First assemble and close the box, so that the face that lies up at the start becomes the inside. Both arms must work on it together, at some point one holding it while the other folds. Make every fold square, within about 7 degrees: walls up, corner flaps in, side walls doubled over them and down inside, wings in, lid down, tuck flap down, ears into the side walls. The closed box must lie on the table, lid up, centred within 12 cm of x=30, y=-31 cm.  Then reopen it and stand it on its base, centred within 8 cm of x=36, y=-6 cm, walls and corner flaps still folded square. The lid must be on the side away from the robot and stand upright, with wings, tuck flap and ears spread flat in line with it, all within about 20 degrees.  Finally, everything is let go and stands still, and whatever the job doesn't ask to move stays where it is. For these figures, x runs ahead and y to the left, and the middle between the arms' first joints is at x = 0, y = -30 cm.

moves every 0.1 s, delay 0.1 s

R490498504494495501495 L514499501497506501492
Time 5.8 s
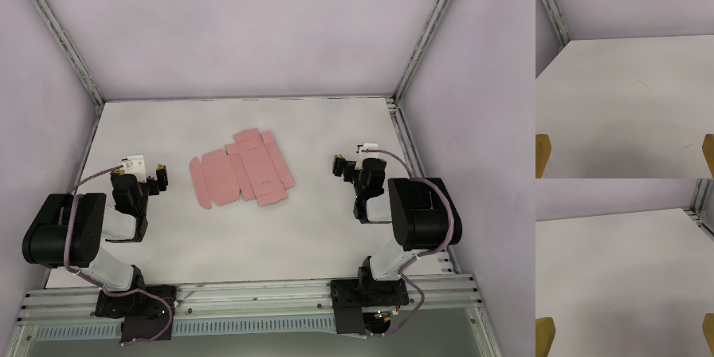C558 R566701393507535593600503491093 L401699382481529594598510517093

R480497507488491501495 L528498502494512503492
R471492511484487502494 L540495504492517504488
R464485514483484503500 L545489507493520504492
R463491510480482503494 L545489509493521504488
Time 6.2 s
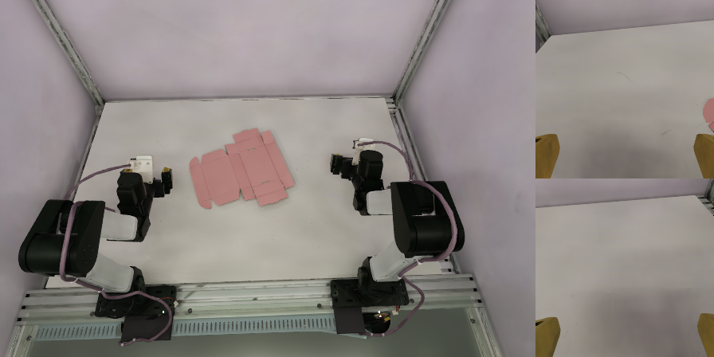C558 R562700396501545589600503497086 L409700381490535593599512506081

R463498505477482503495 L545493507491522505491
R462501502476481504493 L546495505491522505487
R461501501476481504495 L547494504491523505491
R461506501475482505494 L547493504492523504488
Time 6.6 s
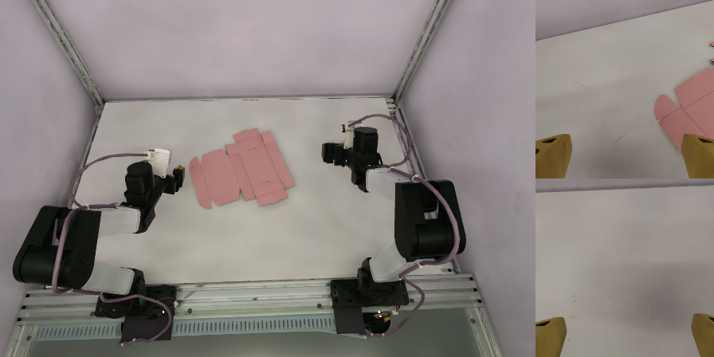C558 R552696401486559580599507511078 L422699383508543590598515484065

R461510498473482505500 L547492504493523503492
R462512497473482506494 L548494503493524503488
R462511497474482507495 L548498503492524503491
R462512496474483508493 L548505502492524503488
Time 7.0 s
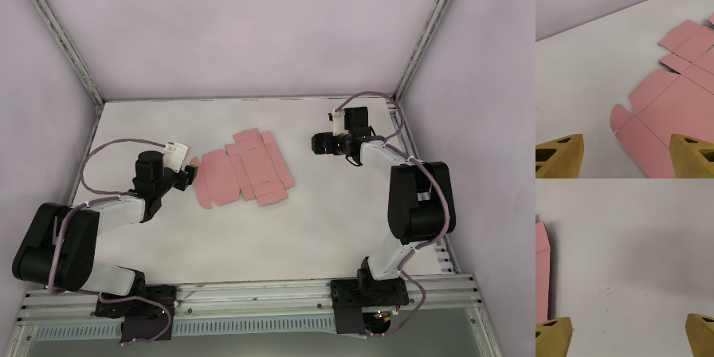C558 R542696405473574562596515523070 L436697385526549583591515462050

R462513494474483508495 L547510501491524503492
R462515493474483509494 L547513500492525502488
R463516492474484510500 L546512501493525501491
R464517491473485510494 L547512501494525500487
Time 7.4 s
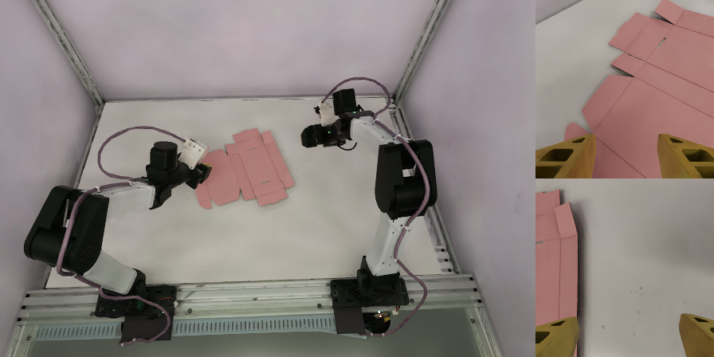C558 R532700409461583541591527532062 L449700386542557571580513442034

R464516490473485511495 L547511501494525500491
R464515489473486511493 L548511500494526499488
R465514487472486512495 L547511500494526499492
R467513484472488512494 L544511498495524498489
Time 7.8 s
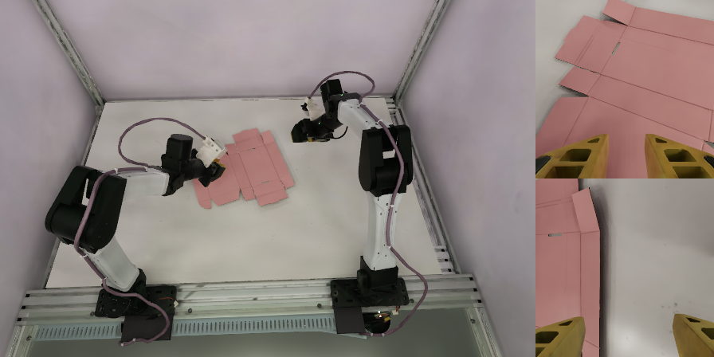C558 R522705413451585518584541534053 L462705388556561556565509425019

R471511482474489511500 L539510496495522498492
R475508478475491510500 L533509495495519498500
R481503477480493508500 L523505496496514498500
R484502477482495507495 L520504496497513498492
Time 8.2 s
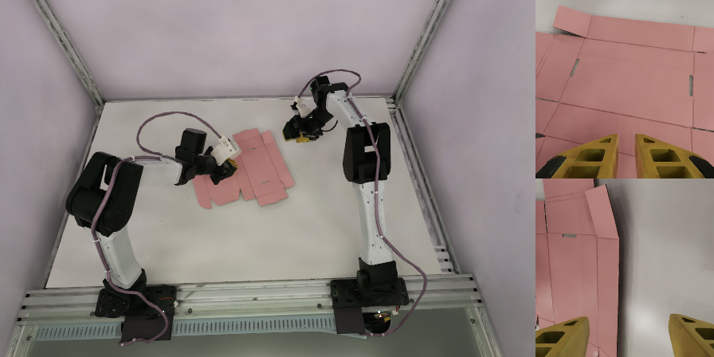C558 R515710415444583500578553533049 L472709389566563542551504414008

R485501478483495507495 L519504496497512499492
R485501483485495507500 L519504497497511499500
R486503483485496506500 L518504496497510498500
R487503480485496505500 L516504495496510498500
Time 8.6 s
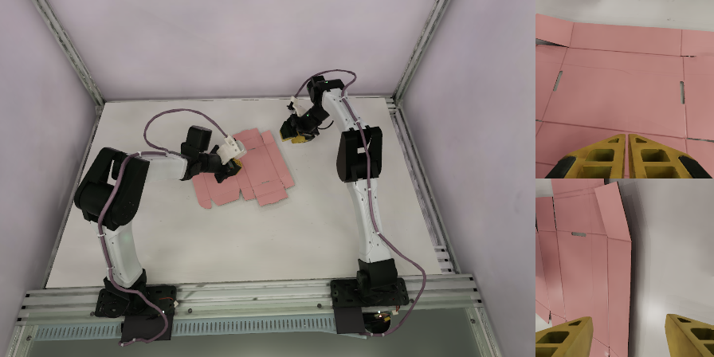C558 R512710415441581492575558531044 L476710389569563536544503410000

R488502480485496505500 L515504496496509498500
R488502480485496506500 L516504497497509498500
R489502476486498506500 L515503496497508499500
R492502473485498505500 L512503495497507499500
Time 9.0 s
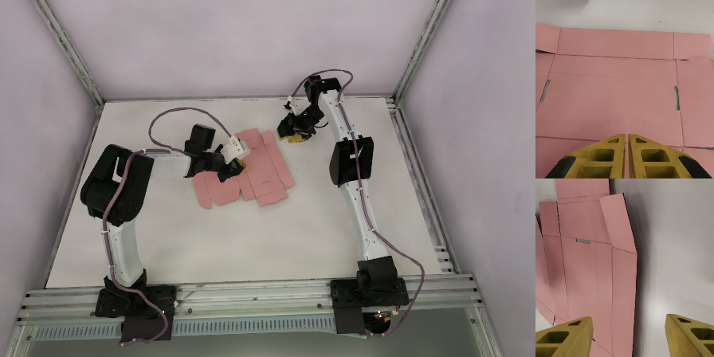C558 R509712416439579489574561530044 L479711389571563531539501408000

R493499478488498504500 L509502495498506499500
R493498482491498504500 L507501496498505499500
R493499484492498504500 L506501497498504499500
R493499485492498503500 L506502497498504499500
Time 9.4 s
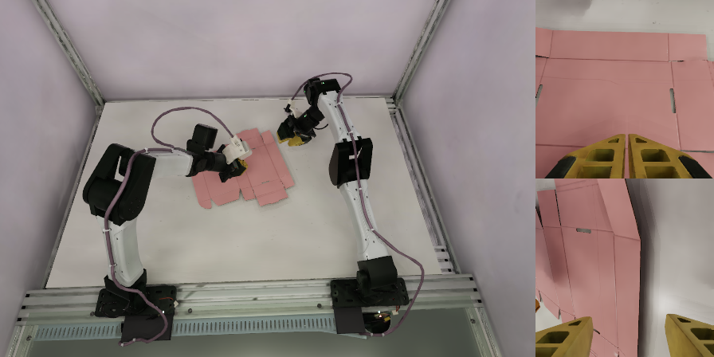C558 R509712414439578485573563527044 L480711389572563529537501407000

R494500486493498503500 L506501497498504499500
R497500487493499501500 L505501497498503499500
R500499488494499500500 L504501497
R502499489494500499500 L502500498
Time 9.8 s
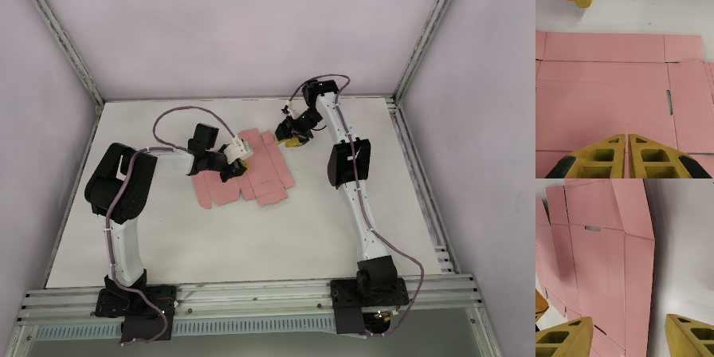C558 R507712413437575483570566527044 L481711388573563527535499406000

R503499489494500499500
R503500489494500499500
R503500489494500499500
R504500489494500498500
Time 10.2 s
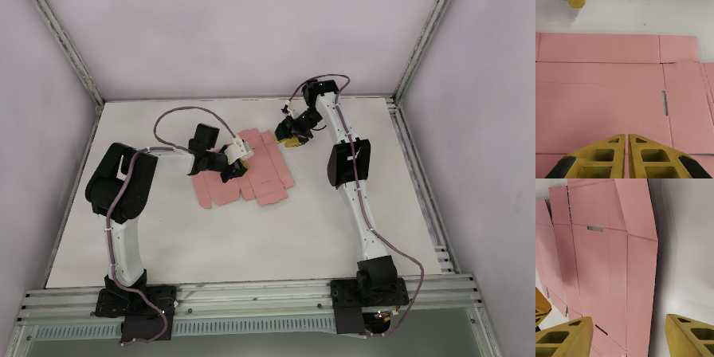C558 R507712413436575483570566528044 L481711388574563525534498406000

R504500489494500498500
R503500489494500498500
R503500489494500498500
R503500489494500498500
R503500489494500498500
R503500489494500498500
R503500489494500498500
R503500489494501498500
R503500489494500498500
R503500489494500498500
R503500489494500498500
R503500489494500498500
R503500489494500498500
R503500489494500498500
R503500489493500499500
R503499489493500499500
R503499489494500499500
R502503487493501499500 L506508505
R501506486492502499500 L513515508
R501506486492502499500 L512514507
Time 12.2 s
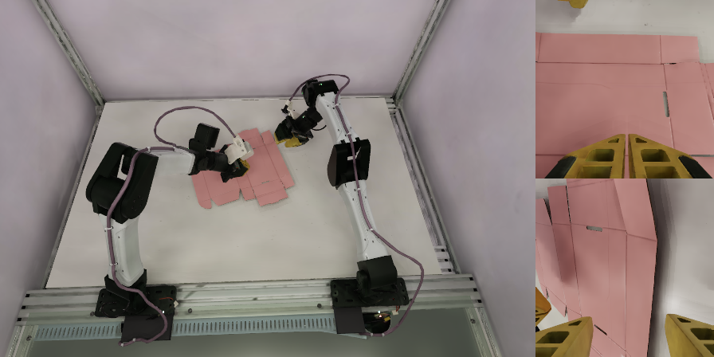C558 R507712413436575483570566528044 L482712389574563525534498406000

R500509485492502499500 L513514506501500500500
R498501495 L513509509
R500500500500500500500 L500500500500500500500
R500500500500500500500 L500500500
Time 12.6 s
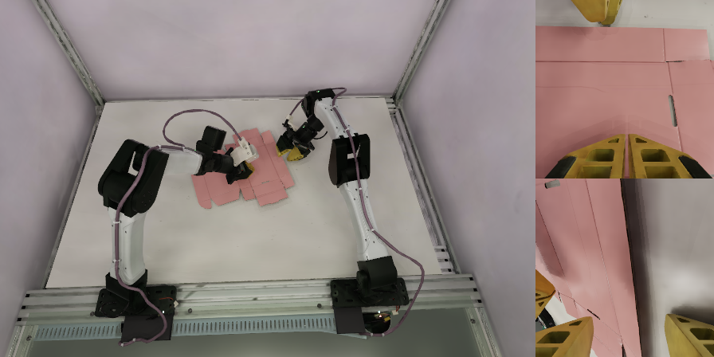C558 R509719403439573468573567514044 L485717389574563523532497405000

R499499503 L498499499
L499498498
L498499499
L498499498
R500497500 L498499499
R500494500 L498499499
R500491499 L498499499
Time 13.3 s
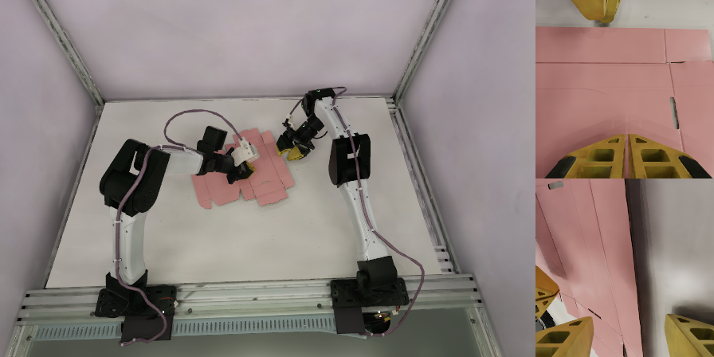C558 R509718405439573470572567516044 L486718390574563522532497405000

R501489495 L499499498
R501491494497500499500 L501501501501500500500
R500492495498501500500 L503504503502499500500
R499492497499501500500 L505507505
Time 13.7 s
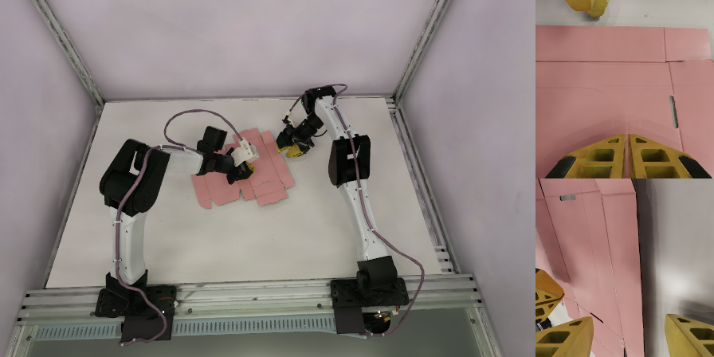C558 R508717406438574472572567518044 L486718389574564522532496405000

R499494499500501500500 L507509507503498499500
R497489505505502501500 L507512507503498499500
R496488508506502501500 L506515506
R495486515510502502500 L504515505
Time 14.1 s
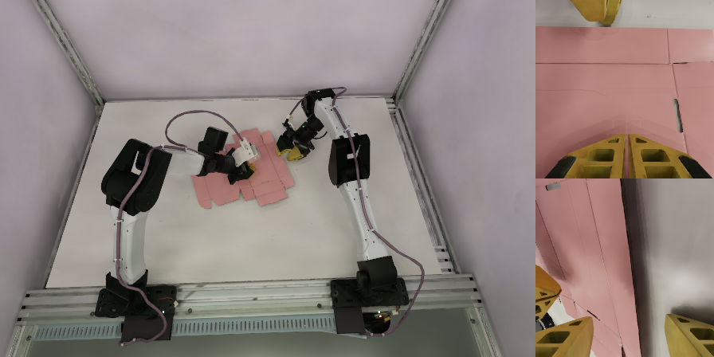C558 R509719403439573468573567514043 L486719390574563523532497405000

R493486524515502503500 L503515504
R493486526517502503500 L503513503
R492486529519502503500 L502511502
R490486534522502504500 L502509501
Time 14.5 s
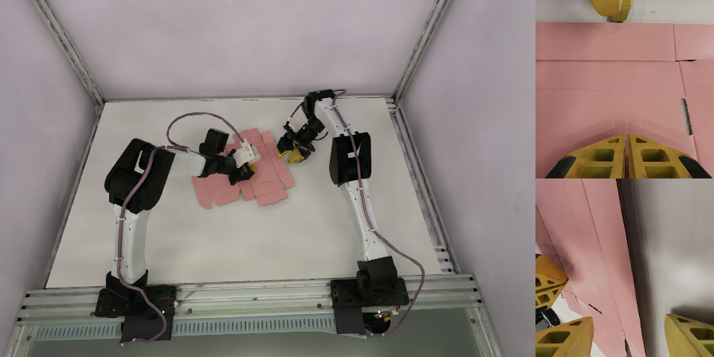C558 R509719402439572466573567511043 L487721391574563524533498405000

R490486537524502504500 L502509501
R490486537524502504500 L502510500
R490485537523501504500 L502510500
R490485536522501504500 L501509499
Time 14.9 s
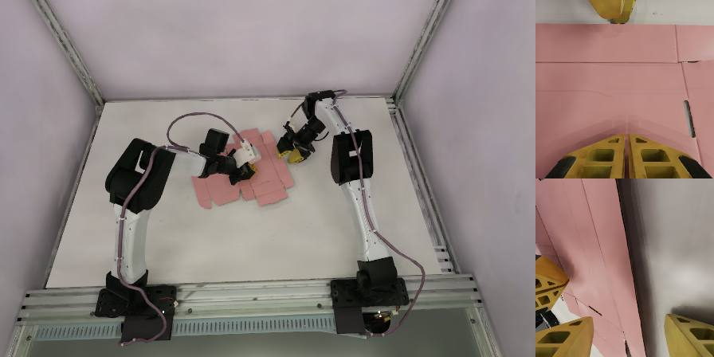C558 R509719402439572468574567511043 L487721391574562525533499406000

R491485535522501504500 L500507499
R491485535522501504500 L499504499
R491485534522500504500 L499504498
R492486532520500504500 L498504498
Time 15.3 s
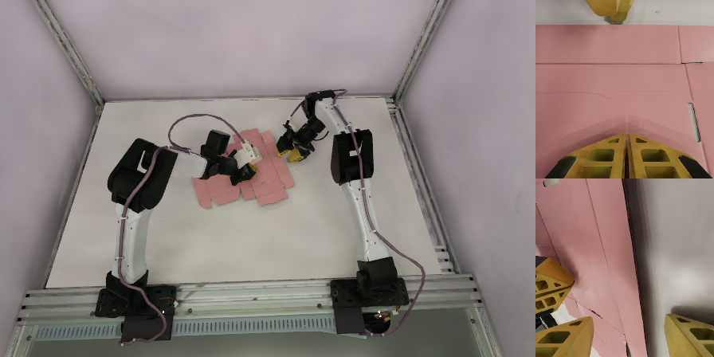C558 R508718403438573471573567512043 L488722392574562526533499406000

R493489528517500504500 L498504498
R495495524514501503500 L498504498
R496499520511500502500 L498504498
R497501516509500502500 L498504498
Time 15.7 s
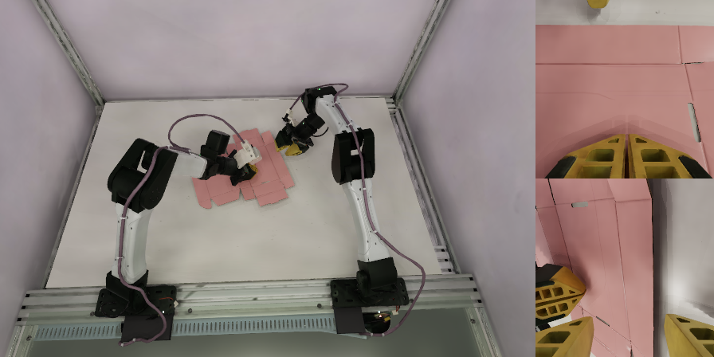C558 R507715407437574478572567519043 L488722392574561526533500406000

R497501512507500502500 L498504498
R498501510505500501500 L498504498
R499501505 L498504498
L499504498
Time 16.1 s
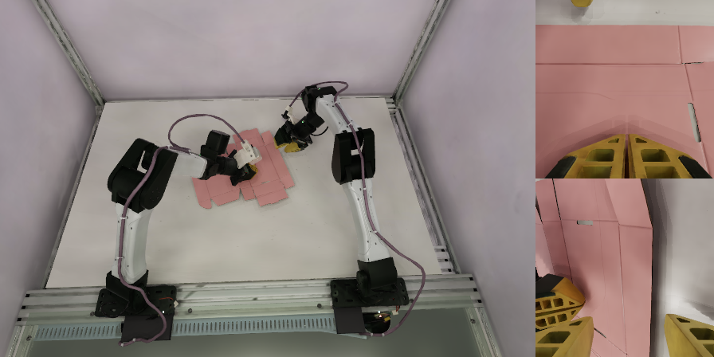C558 R506715410436575482571567523043 L488722392574561526533500406000

L499504498
L498504498
L499504498
L499504498
L499503498
L499503498
L499503498
L499503498
L499503498
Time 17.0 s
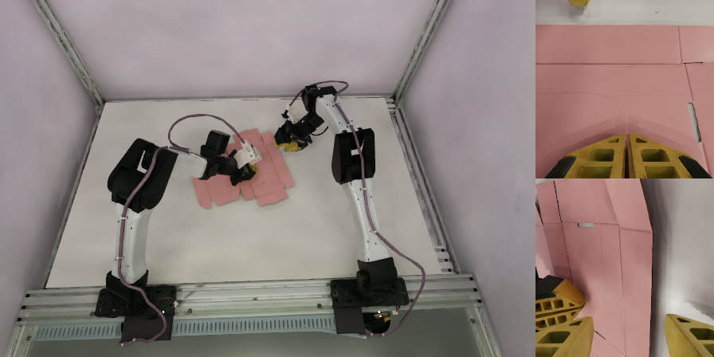C558 R506715411436575483571566523043 L488722392574561526533500406000

L499503498
R500502499 L499503498
R500502499 L499503498
R499505499 L499503498
R497509499 L499503498
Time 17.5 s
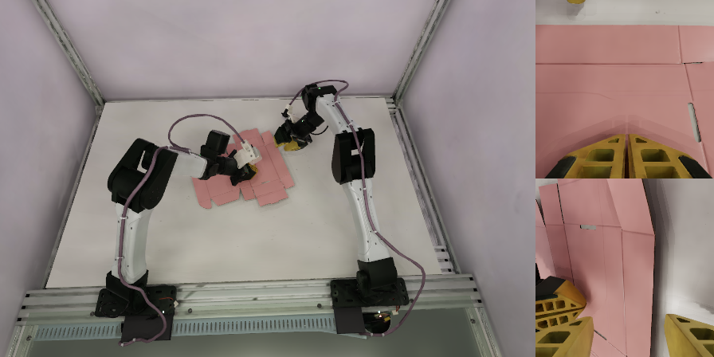C558 R506715411436575484571566524043 L488722392574561526533500406000

R495513499 L499503498
R494516499 L499502498
R494517500 L499502499
R495519500 L499502499
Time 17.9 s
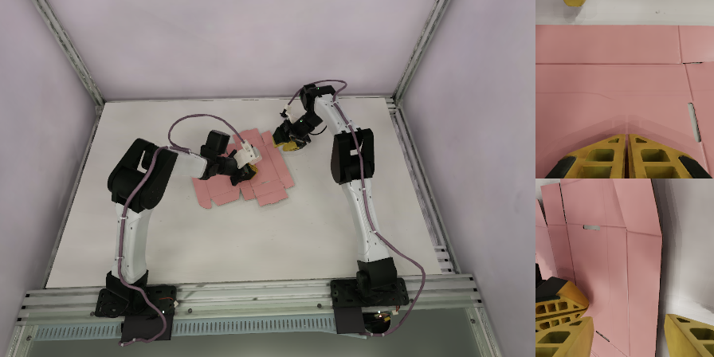C558 R505714411436575483571566524043 L488722392574561526533500406000

R496521499 L499502499
R496523498 L499502499
R495523496 L499502499
R494520495 L499502499
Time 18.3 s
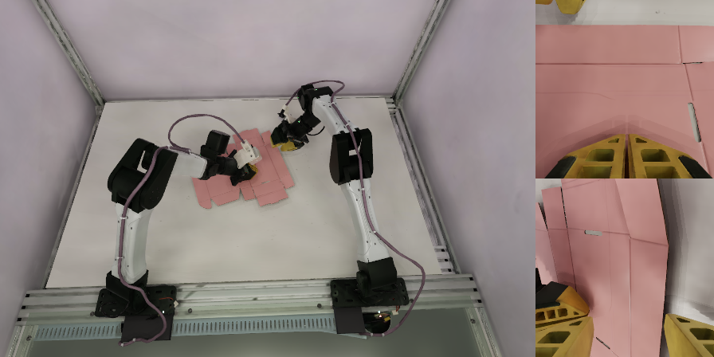C558 R503716412435575484571566525043 L488722392574561526533500406000

R492517495 L499502499
R492515495 L499502499
R495510497 L499502499
R498506498 L499502499
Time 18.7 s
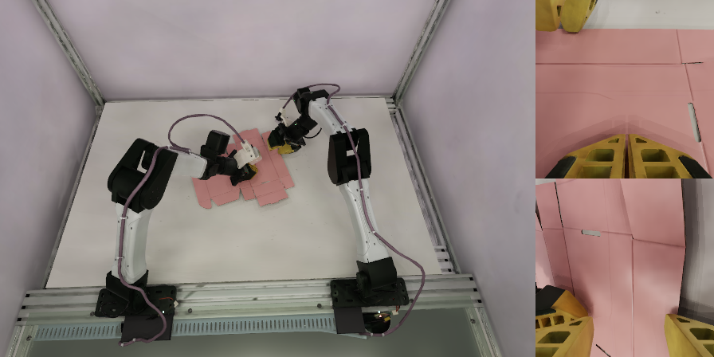C558 R501718410436575483571566524043 L488722392574561526533500406000

R501502499 L499502499
R501500499 L499502499
R498496498 L499502499
R496492498 L499502499
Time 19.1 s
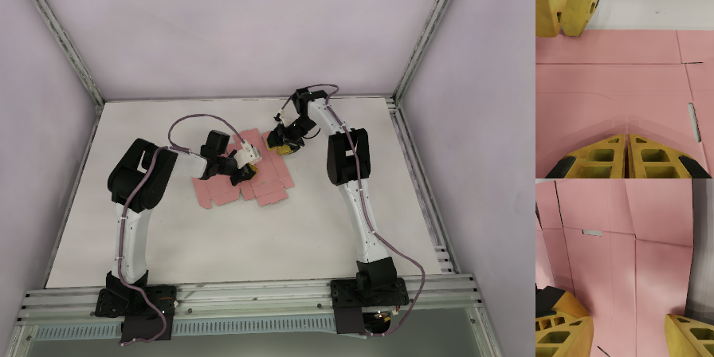C558 R500718410436575483571566524043 L488722392574561526533500406000

R496496498500500500486 L499502499
R498499499500500500486 L499502499
R500502499500500500478 L499502499
R502505500500500500484 L499502499
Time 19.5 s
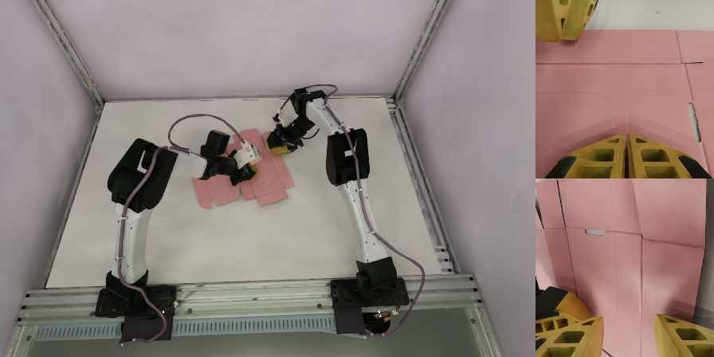C558 R499718409436575482571566523026 L488722392574561526533500406000

R502506500501500500492 L499502499
R502509500501500500485 L499502499
R503512501500501501485 L499502499
R503510501 L499502499
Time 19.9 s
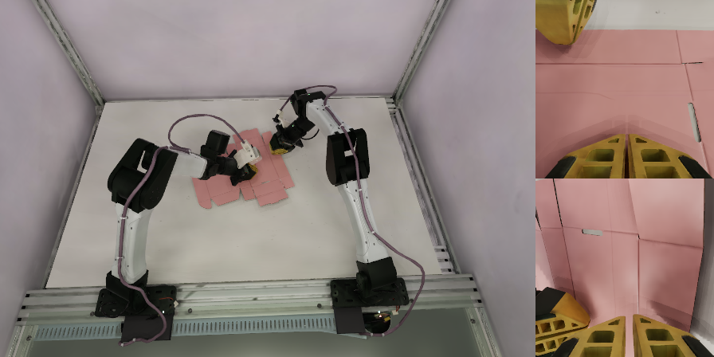C558 R499719409436575482571567523001 L488722392574561526533500406000

R502507502 L499502499
R502506501 L499502499
R502504501 L500502499
R502504500 L499502499
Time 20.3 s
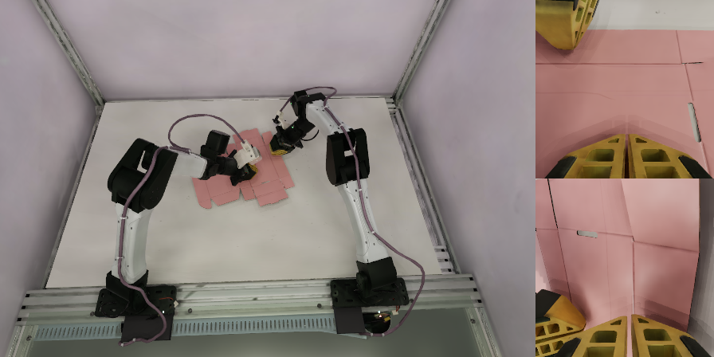C558 R499720409436575482571566524000 L488722392574561526533500406000

R502504500 L499502499
R501503500 L499502499
L499502499
R500498501 L499502499
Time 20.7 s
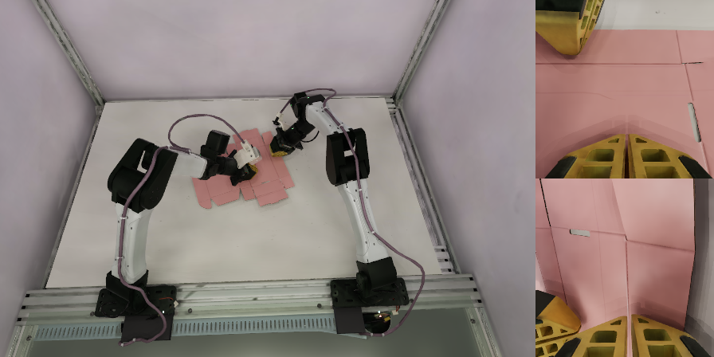C558 R499722409436575482571567523000 L488722392574561526533500406000

R501498500 L499502499
R501498500 L499502499
R500496500 L499502499
R500496500 L499502499
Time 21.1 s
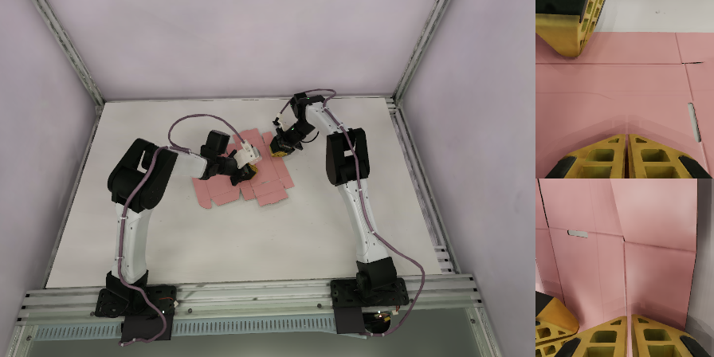C558 R499722409436575482571567523000 L488722392574561526533500406000

R500496500 L499502499
R500496501 L499502499
R500496501 L499502499
R501496501 L499502499
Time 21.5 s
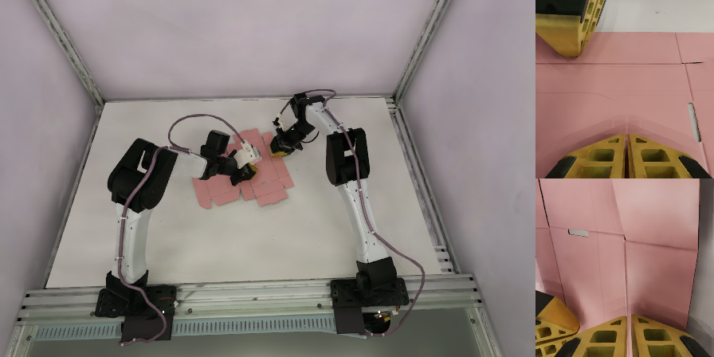C558 R499722409436574482571567523000 L488722392574561526533500406000

R501497501 L499502499
R501497501 L499502499
L499502499
L499502499
L499502499
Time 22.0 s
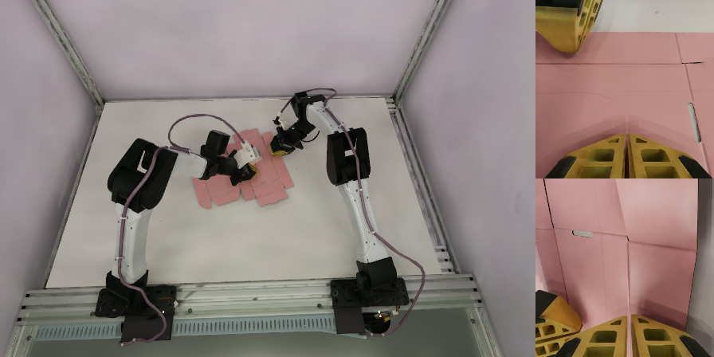C558 R499721409435574483570567523000 L488722392574561526533500406000

L499502499
R505491506503501500514 L499502499
R510481512505503501507 L499502499
R512479524510505502508 L499502499
R512481534513507502500 L499502499
R507489542516508503511 L499502499
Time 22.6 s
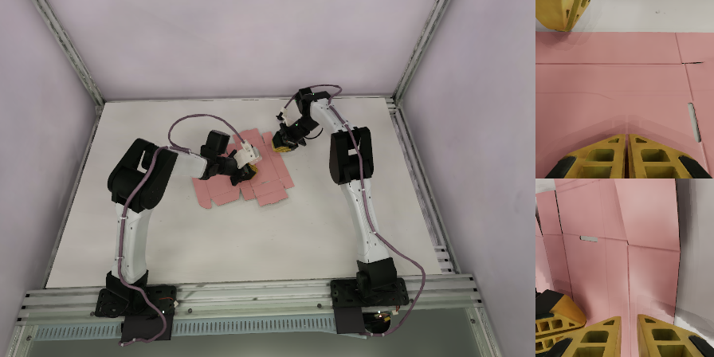C558 R502717413434574488570567524009 L488722392574561526533500406000

R501496544516507503508 L499502499
R498498536513505502500 L499502499
R495502534513505502508 L499502499
R494511530511505501507 L499502499
